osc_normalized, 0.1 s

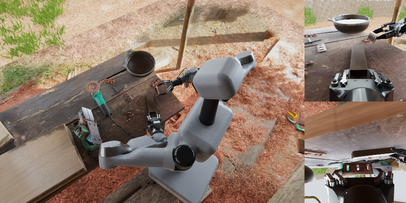R 408 -213 63, 59 75 -29, -76 64 10, 83. L 355 -62 12, 63 -67 -40, -73 -68 0, 46. Camera 2 469 1228, 28 -43 -86, -83 -56 1

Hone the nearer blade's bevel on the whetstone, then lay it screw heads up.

[-0.002, -0.020, -0.013, -0.010, -0.029, 0.010, -0.40, 0.000, 0.000, 0.000, 0.000, 0.000, 0.000, 0.99]
